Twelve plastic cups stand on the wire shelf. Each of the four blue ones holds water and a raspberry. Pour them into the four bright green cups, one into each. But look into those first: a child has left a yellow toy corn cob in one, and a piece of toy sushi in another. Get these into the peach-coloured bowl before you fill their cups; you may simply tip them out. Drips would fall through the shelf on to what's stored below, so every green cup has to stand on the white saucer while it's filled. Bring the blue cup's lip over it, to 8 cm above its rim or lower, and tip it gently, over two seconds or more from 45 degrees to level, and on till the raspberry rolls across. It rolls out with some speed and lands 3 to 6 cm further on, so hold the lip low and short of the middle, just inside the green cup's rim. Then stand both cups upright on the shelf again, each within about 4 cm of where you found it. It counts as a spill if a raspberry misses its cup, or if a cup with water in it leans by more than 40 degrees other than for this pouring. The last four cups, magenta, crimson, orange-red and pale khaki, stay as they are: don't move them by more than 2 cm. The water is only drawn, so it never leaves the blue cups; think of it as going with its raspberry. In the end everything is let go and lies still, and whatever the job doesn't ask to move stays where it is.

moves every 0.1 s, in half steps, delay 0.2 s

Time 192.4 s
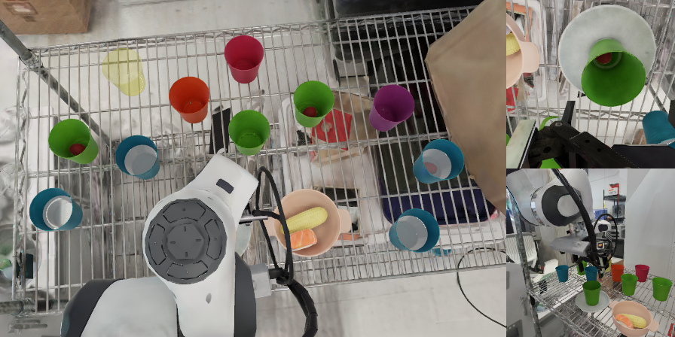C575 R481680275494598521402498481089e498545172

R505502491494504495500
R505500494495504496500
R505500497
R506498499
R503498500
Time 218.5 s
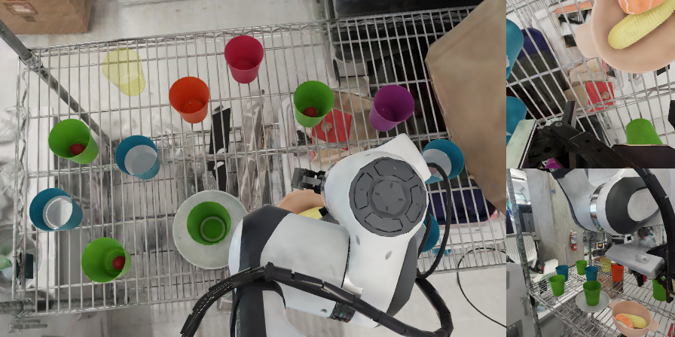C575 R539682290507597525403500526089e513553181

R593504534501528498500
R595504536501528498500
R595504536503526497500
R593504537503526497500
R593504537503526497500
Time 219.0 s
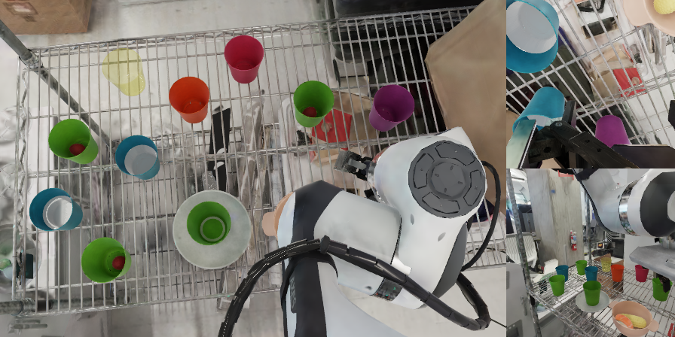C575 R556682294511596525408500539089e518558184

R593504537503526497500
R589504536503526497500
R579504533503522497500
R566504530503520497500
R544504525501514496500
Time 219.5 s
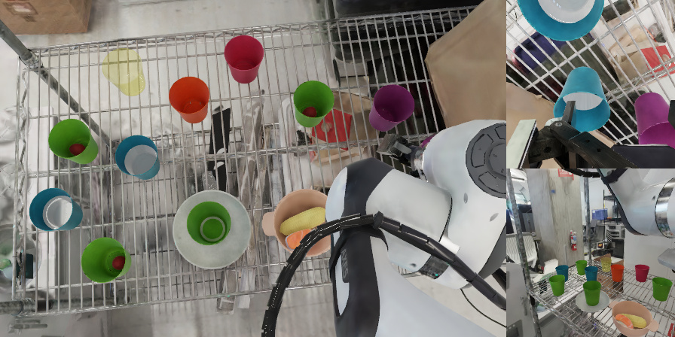C575 R571682298514596525413500550089e522564187

R535502521500514497500
R530502520500512497500
R530500517500512497500
R531500515501512496500
R528500513501510496500
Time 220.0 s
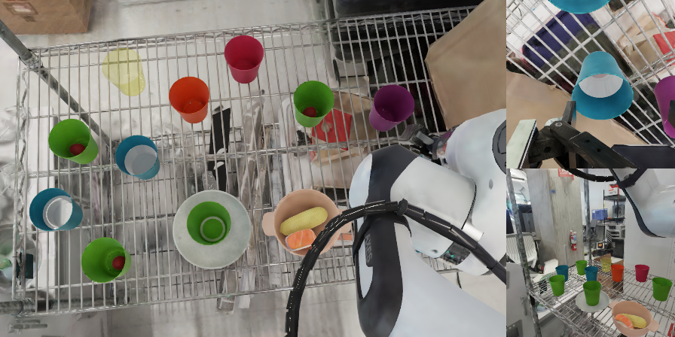C575 R579683301516596525416499555089e525569189

R526500513500510497500
R524500512500510497500
R524500512500510497500
R520500511500508497500
R514500509500508497500
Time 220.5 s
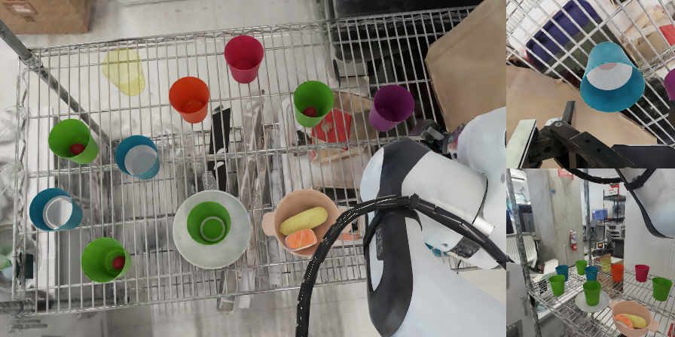C575 R583683303517595525418499558089e527572189

R508500506500506497500
R506500505500506497500
R505498504500506497500
R505498504500506497500
R505498504
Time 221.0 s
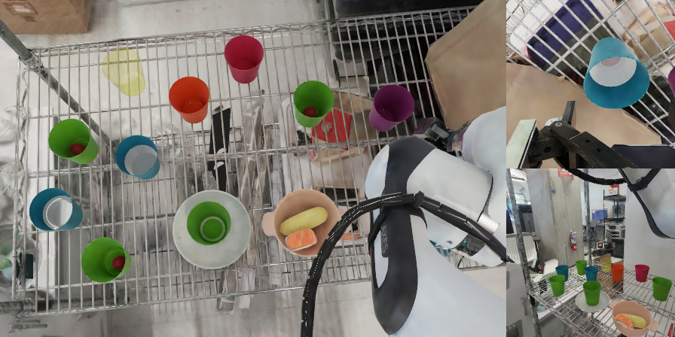C575 R584683303517595525419499559089e527573190

hold
hold
hold
hold
hold
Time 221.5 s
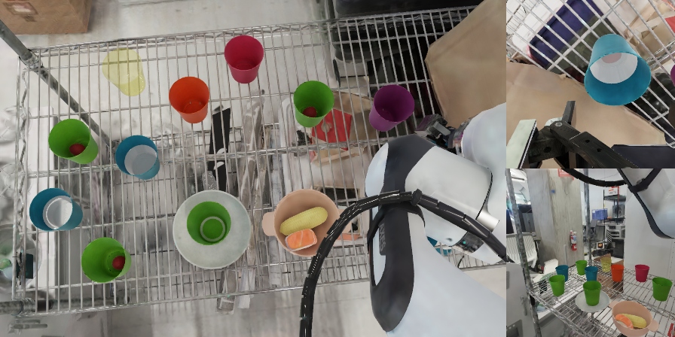C575 R585683304518595525420499561089e527574190

hold
hold
hold
hold
hold
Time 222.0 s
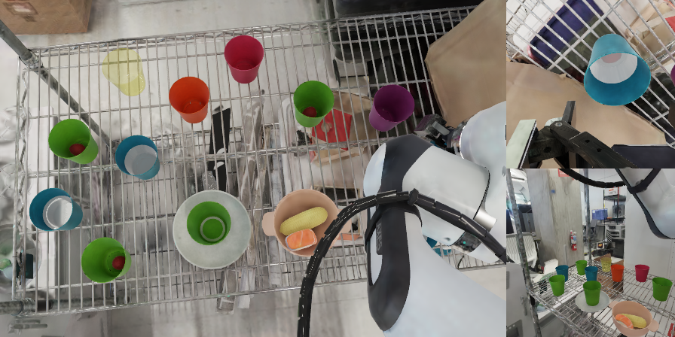C575 R585683304519595524421500561089e526575191

R498522499
R498546499
R498568499
R499582504
R500566510
R502546517506500499500
R501522518507500501500
R502506520507500501500
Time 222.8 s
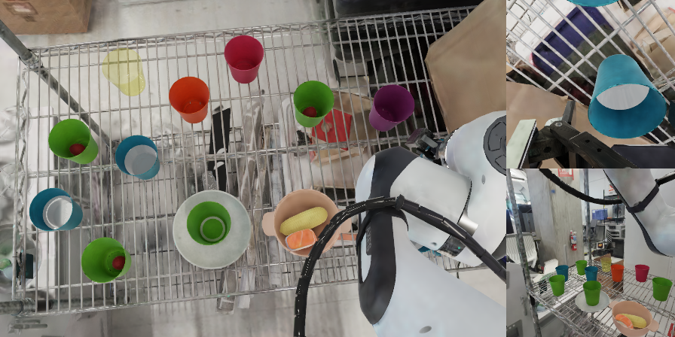C575 R585695301519596521420503560089e527580192

R503496518507500501500
R503496515507500501500
R503498513507500501500
R502500510507500501500
R501500508506500502500
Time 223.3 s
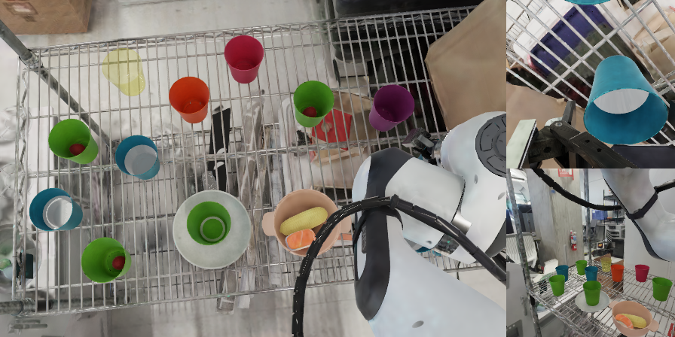C575 R585695303519596522420503560089e527582193

R501502506
R499502502502500501460
R499500502502500501460
R496500502500500500460
R497500500500500500460
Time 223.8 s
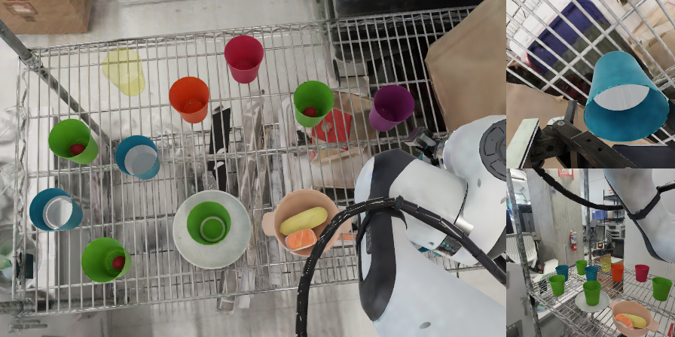C575 R585695304519595524421500561075e528582193

R497500500500500500460
R497500500500500500460
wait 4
R497474500
R497448500
R485406496499508502490
R475370490499516504490
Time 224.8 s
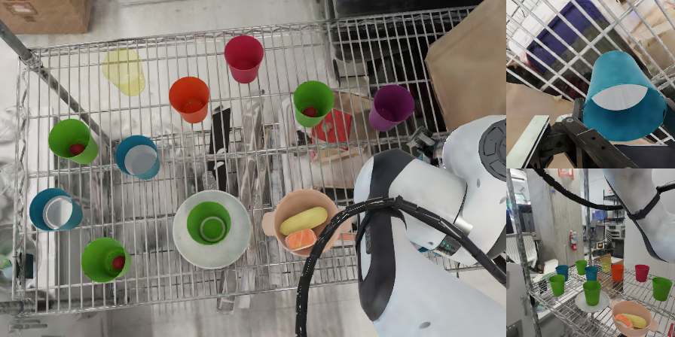C575 R585695304519595525420500561075e527580192

R446358477496524505490
R420360459494528508490
R404390448491528508490
R398420438491528508490
R408446433492526507490
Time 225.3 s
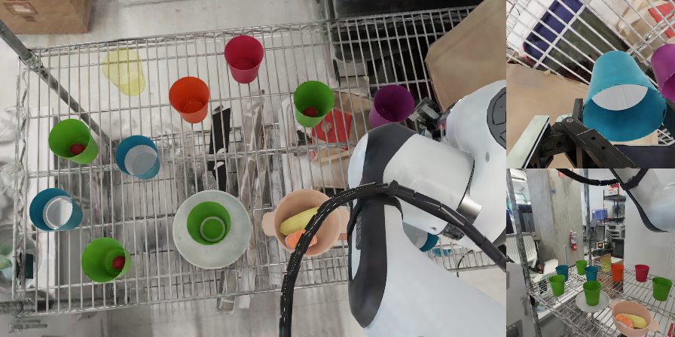C575 R576674308519595526427496569075e521571190

R413464432491526505490
R416474432491524505490
R418476436492524504490
R417478438492524504490
R415478439492524504490
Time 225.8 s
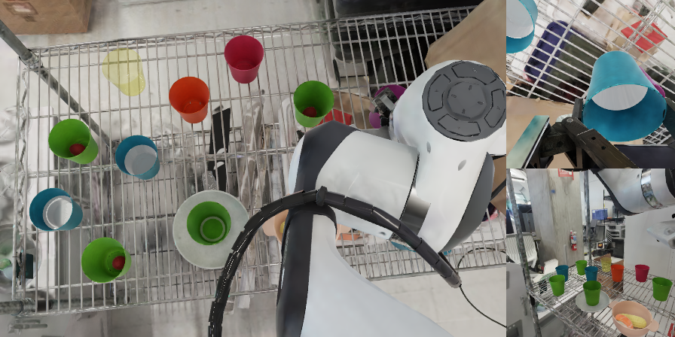C575 R557669304518596522437494578075e510561186

R417478440492524504490
R417478440492524504490
R417478440492524504490
R420480443495524503490
R420480443495524503490
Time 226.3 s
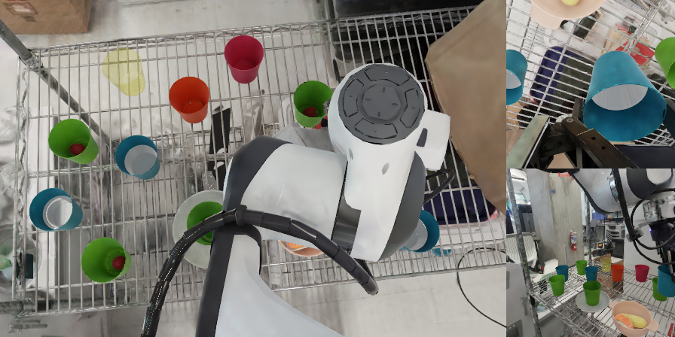C575 R538669301518596519448493585075e501557183

R420480443493524502490
R423480443492524504490
R422478444492524504490e472462462
R423478445495524503490
R425478447495524503490
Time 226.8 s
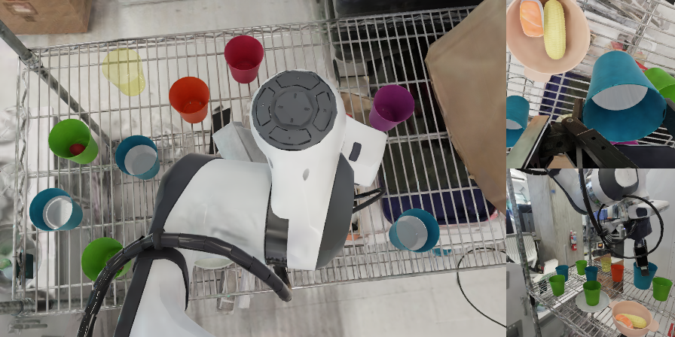C575 R520669297517597517459491591075e492555180

R420478446495524503490
R420480446493524505490
R423478448493524502490
R425478450493524502490
R425478450493524502490
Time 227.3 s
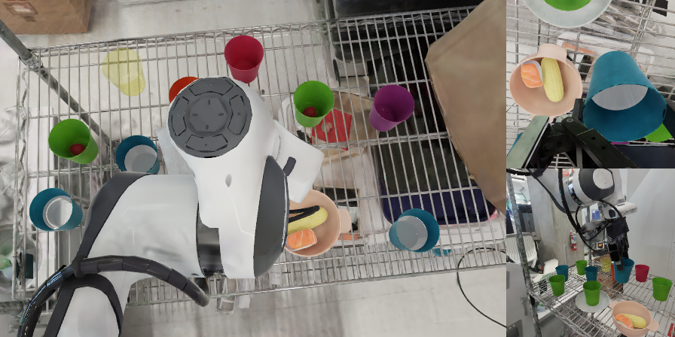C575 R504669294516598515470490595075e487553177

R427478451493524502490
R425478452495524503490
R424478457495524503490
R426478458495524503490
R425480460495526503490
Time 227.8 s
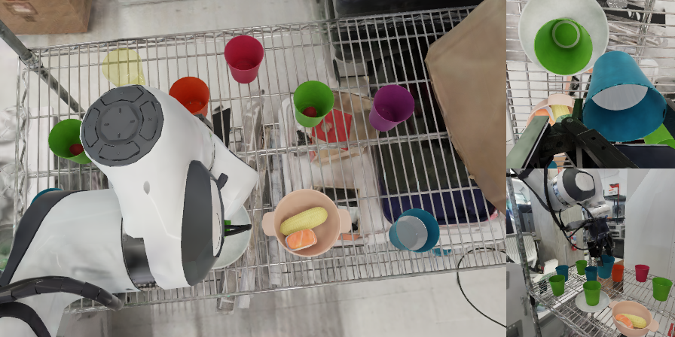C575 R484669289515598512483490598075e480553173

R424480464495526503490
R430482469495524503490
R450482475495520503490
R474500481495518503490
R493514487496516502490
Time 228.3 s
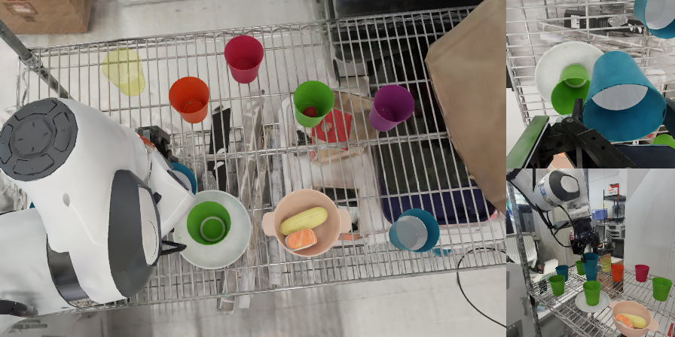C575 R468668284514599510495490599075e475553170

R505526491496516502490
R505528494496514502490
R503524497497512500490
R500518500499510502490
R499514502499510502490
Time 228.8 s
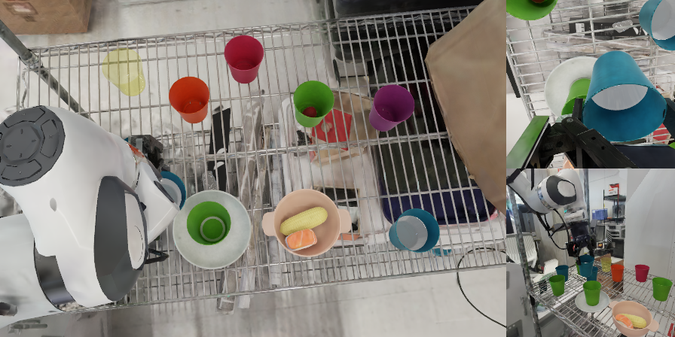C575 R466673282513599508501492600075e473555171

R497512503500508503490
R496512502500508503490
R497508503500508503490
R497504503500508503490
R499498504500506503490
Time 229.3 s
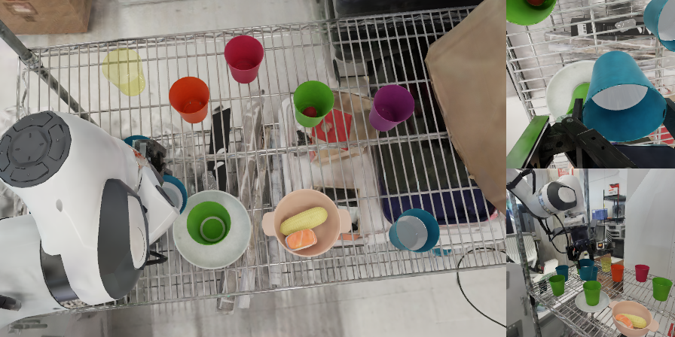C575 R466677282514599507504493600075e472557172

R499494504
R499492504
R500492503
R500494503
R503496500
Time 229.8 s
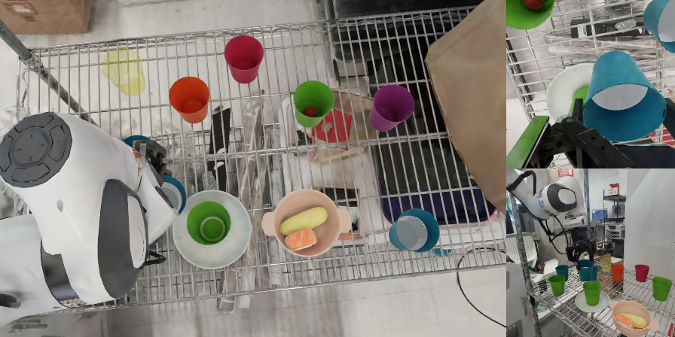C575 R465677282513599507505492600075e472558172

R504496498
R504498498
R503498497
R501498498
R500498497
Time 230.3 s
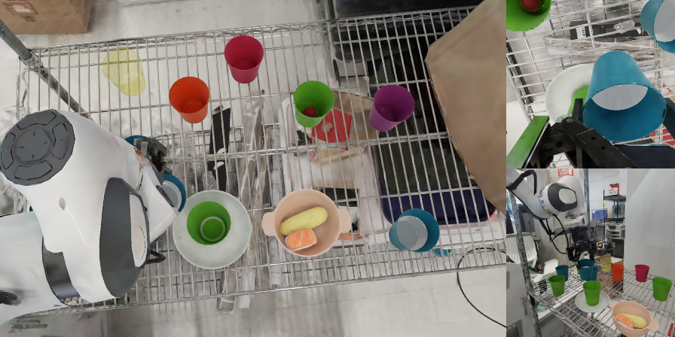C575 R466677283513599507507492599075e472557172

R500498497
R500498497
R500498497
R500498497
R504494495504500511490
R508492493509500520490
R515486491516498534490
R520484485520496542490
R519484480522498546490
R516484474522498546490
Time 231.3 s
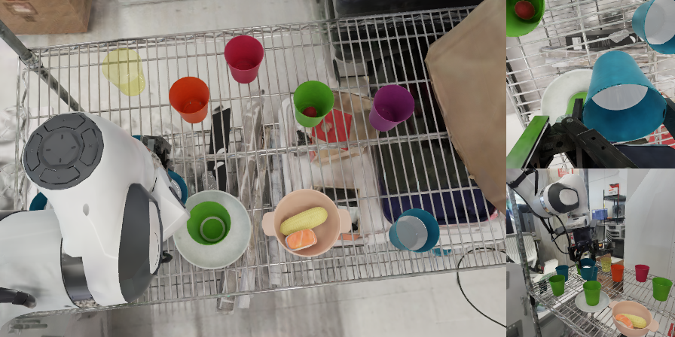C575 R466677284503599511510489599075e475556172

R509488474522500543490
R504492473521500540490
R503496474519500536490
R506498477517500529490
R509498479514500524490
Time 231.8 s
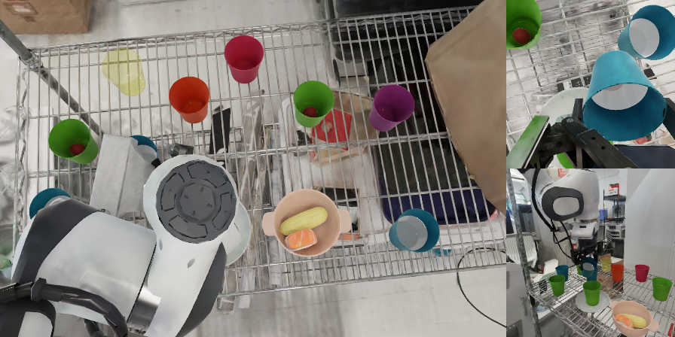C575 R467676284474594522516481597075e488549173

R509500482514502521490
R509500482513502519490
R512502482512502517490
R514504480510502516490
R514506480510502516490
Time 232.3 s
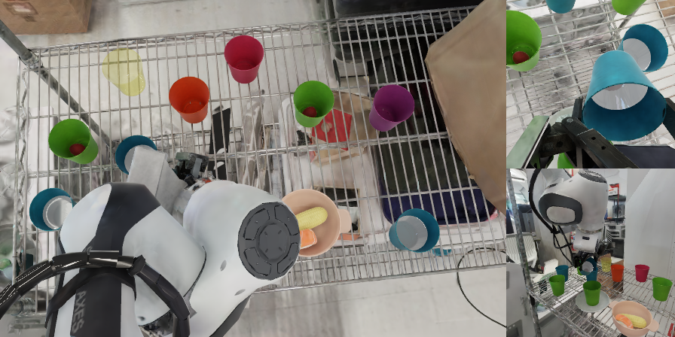C575 R467676284456585530522478595075e498548175

R515508479509502518490
R513510477509500518490
R510512478508500519490
R510514478508500519490
R509516479506500521490
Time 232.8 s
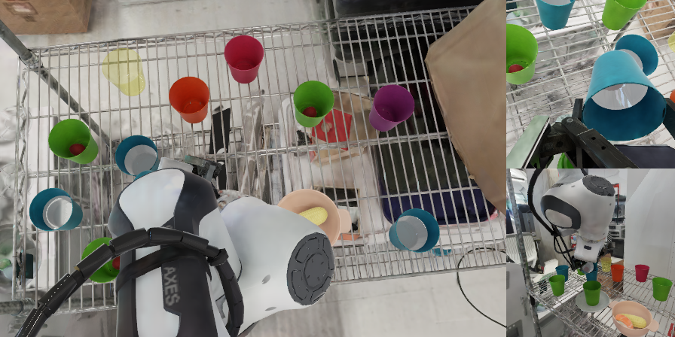C575 R468675284446576536528475593075e505548176

R509520479506500521490
R509522479506500521490
R510522478505500519490
R509522476505500519490
R509520476506500518490
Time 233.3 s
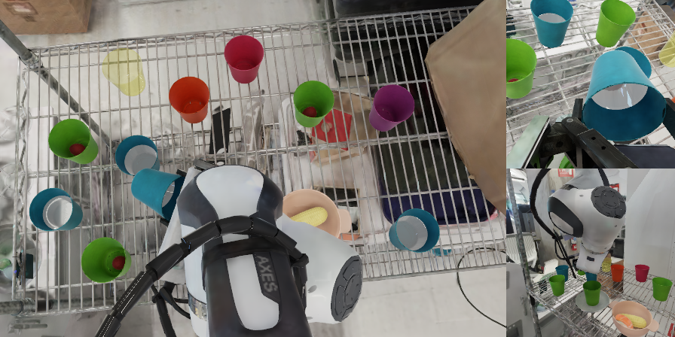C575 R468674283434563541533475591075e512549177

R508520478508498519490
R506522477508498519490
R507522475508500519490
R507522475508500519490
R507520475508500519490
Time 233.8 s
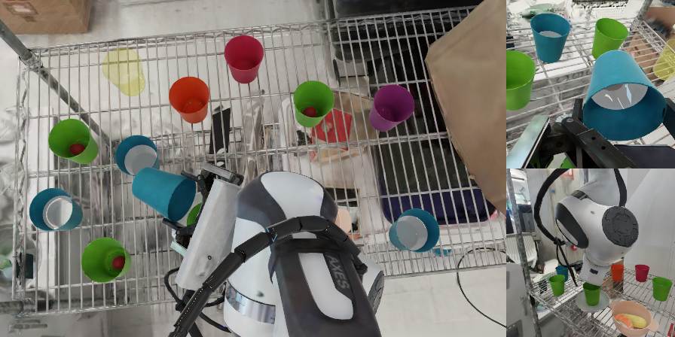C575 R469674283427552544536474590075e517551179

R507518475508500519490
R507518475508500519490
R506518474508500519490
R506518474508500519490
R506520474508500522490
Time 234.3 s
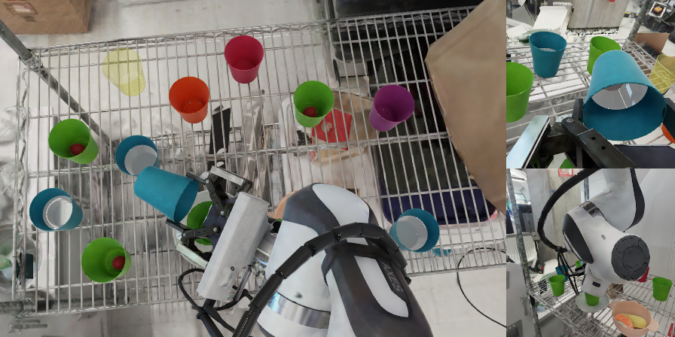C575 R471673283420536548540473588075e523555181

R505520475508500522490
R505520475508500522490
R505520478508500522490
R504520480508500522490
R504520483508502522490
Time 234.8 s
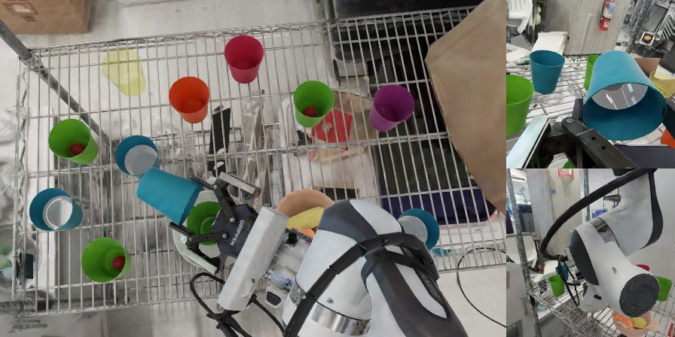C575 R472672281416522549543473586075e528558182

R504522485508502522490
R503522487508502525490
R502524488508500525490
R502522488508500525490
R502522488508500525490
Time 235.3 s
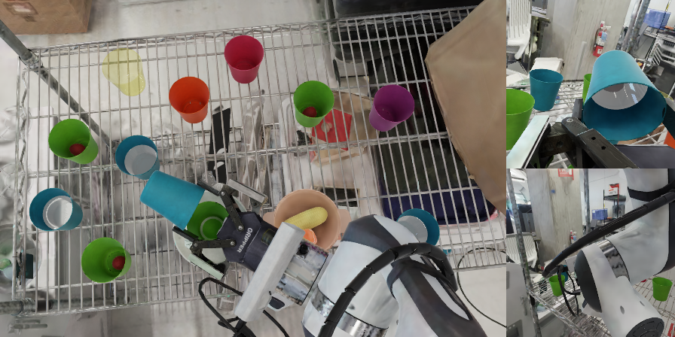C575 R474670280414504550548474584075e534565184

R499522489505500517490
R494524488501500508490
R492526488
R489522488
R489522486
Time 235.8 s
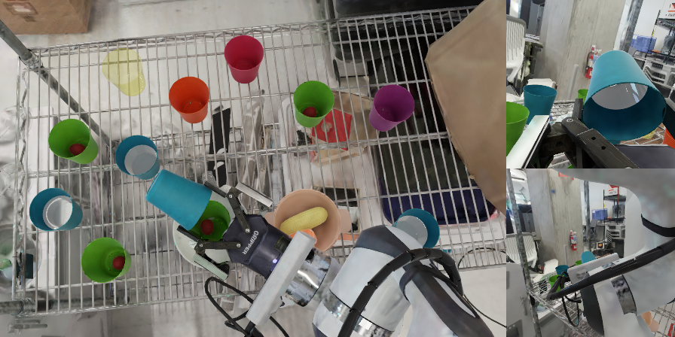C575 R476670280415492551552475582075e538571186

R490524484
R491524485
R493522487
R496514489
R498508493
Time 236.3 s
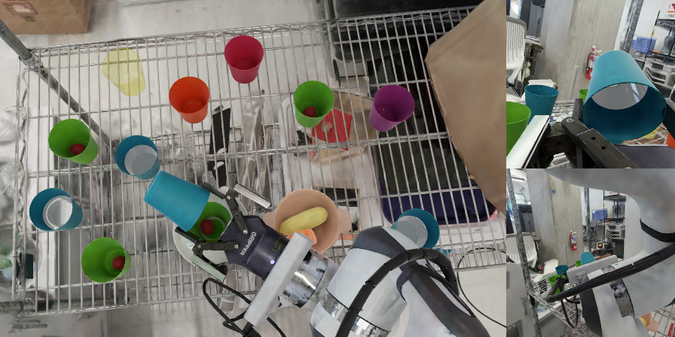C575 R474672279414492551552476582075e538572186

hold
hold
hold
R502496501
R500496500
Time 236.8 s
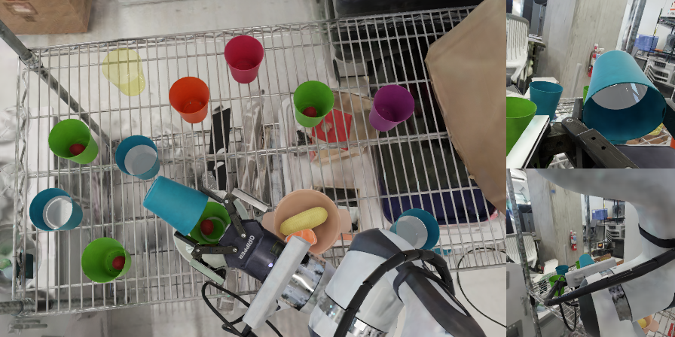C575 R474673278414492551551476583075e538573186

R500496500
R500496500
R500496500
hold
hold
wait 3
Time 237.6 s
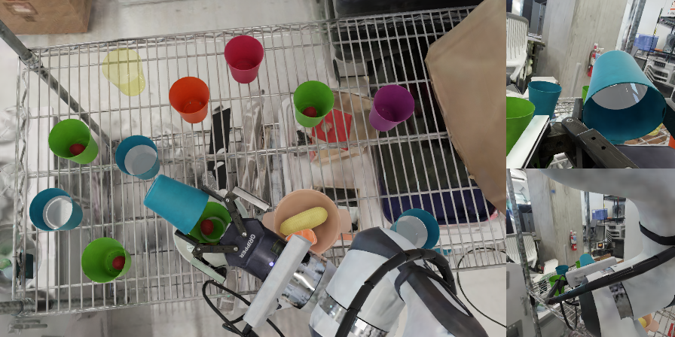C575 R474673279414493551551476583075e538572186

hold
R497504497495498491490
R493508499491498482490
R490506502484498469490
R483502505479498460490
R481498505475498454490
R479494504475498451490
R483498502473500450490
